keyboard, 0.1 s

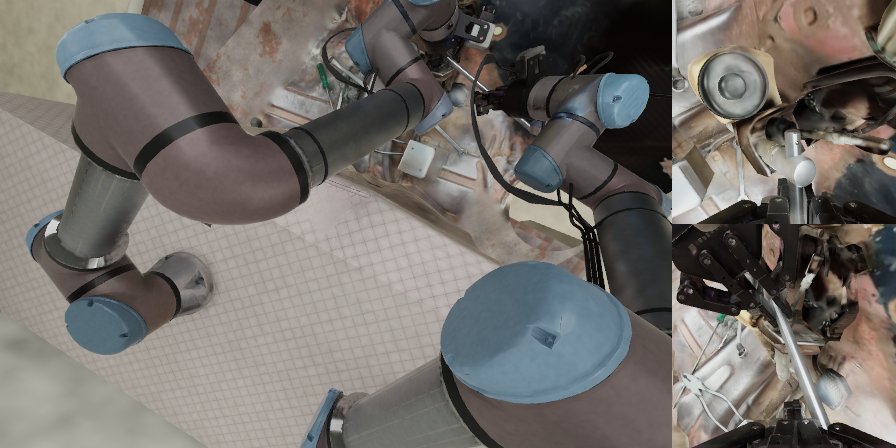R 161 823 153, -49 85 20, 83 38 42, 0. L 90 835 246, 24 96 -11, 71 -10 70, 13. Camera 1105, -21 96 -19, 98 22 0

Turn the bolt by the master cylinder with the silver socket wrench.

R> d3 f2 w3 L> d1 w1 q2 j1 x13
